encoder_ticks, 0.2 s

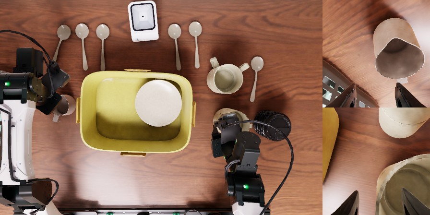R joints -4 80 48 -27 -9 -14, 337 -248 125, 50 13 -86, 23 -97 -1, 41. L joints 2 135 126 -92 -8 38, 417 286 121, -19 14 -97, -59 -81 0, 38. Camera 458 -52 1018, -7 -1 -100, 1 -100 1
2000,2960,2595,1738,1940,1885,41,2068,3585,3486,1007,1962,2478,38

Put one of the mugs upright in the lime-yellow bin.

2000,2960,2595,1738,1940,1885,40,2070,3583,3489,1004,1965,2477,37
